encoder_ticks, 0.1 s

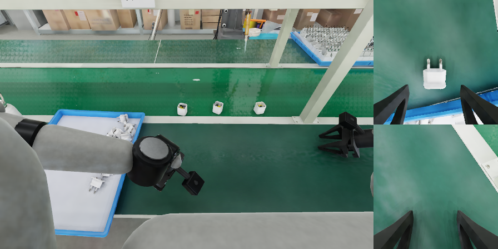R joints 13 65 17 -88 22 -12 -71, 469 -422 19, 41 63 -66, 89 -45 13, 50. L joints -65 55 -102 -137 -43 55 -72, 322 138 60, 13 24 -96, -86 51 1, 58. Torso joints 570. Base. Camera 64 59 539, 69 0 -72, -1 -100 -1
2199,2786,2240,1052,2302,1910,1237,50,1303,2679,891,488,1563,2674,1234,58,570,0,0,2048

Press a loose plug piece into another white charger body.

2114,2762,2151,1013,2224,1955,1245,51,1303,2679,891,488,1563,2674,1234,59,570,0,0,2048
